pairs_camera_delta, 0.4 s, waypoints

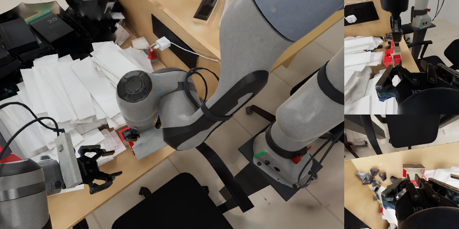R -90 65 762, -5 35 93, -87 44 -21, 25. L -177 152 715, 74 -6 67, 41 83 -37, 68. Camera 810, 1 -47 -88

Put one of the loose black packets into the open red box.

R: position x=-14 y=+12 z=+11 rotation rx=-2.2 ry=-0.1 rz=+0.6 grip=-1 | L: position x=+17 y=+3 z=+43 rotation rx=-1.4 ry=+3.0 rz=-6.1 grip=+1
